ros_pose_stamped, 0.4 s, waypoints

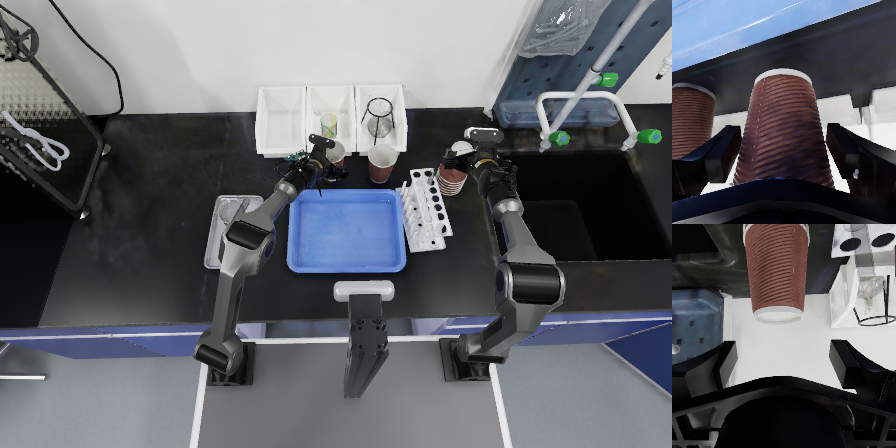R 483 -330 229, 81 -4 -58, 7 100 2, 85. L 558 44 92, 64 -31 -71, 40 92 -4, 75. Camera -144 33 1047, 46 -1 -89, -2 -100 0
right_pose: {position: {x: 0.4832, y: -0.3296, z: 0.2290}, orientation: {x: 0.037, y: 0.889, z: -0.005, w: 0.456}}
right_gripper: {position: 0.0851}
left_pose: {position: {x: 0.5582, y: 0.0439, z: 0.0916}, orientation: {x: 0.182, y: 0.906, z: -0.094, w: 0.370}}
left_gripper: {position: 0.0746}

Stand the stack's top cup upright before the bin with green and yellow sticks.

right_pose: {position: {x: 0.4820, y: -0.3361, z: 0.2130}, orientation: {x: 0.038, y: 0.898, z: -0.012, w: 0.439}}
right_gripper: {position: 0.0857}
left_pose: {position: {x: 0.5599, y: 0.0410, z: 0.0862}, orientation: {x: 0.197, y: 0.898, z: -0.084, w: 0.384}}
left_gripper: {position: 0.0734}
